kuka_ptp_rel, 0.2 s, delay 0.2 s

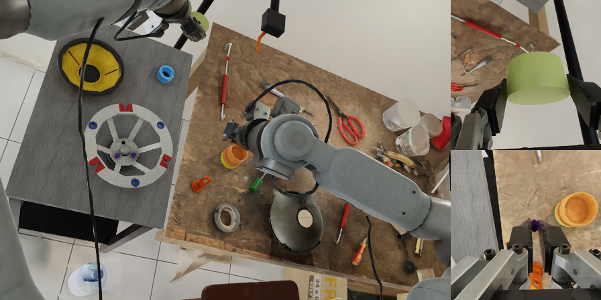R joints 28 48 -72 112 150 -4 74, 494 -117 136, 36 -4 -93, -17 -99 -2, 10. L joints -39 -59 86 -73 85 -29 -13, 700 27 217, 45 -54 -71, 77 64 0, 55. Camera 82 235 926, 40 -37 -84, 11 -89 44

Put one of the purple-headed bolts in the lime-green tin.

R: PTP_REL {A1 -0.47, A2 -1.13, A3 -0.16, A4 -0.33, A5 -0.13, A6 0.28, A7 -0.52}
R: GRIP(0.0)
L: GRIP(14.0)
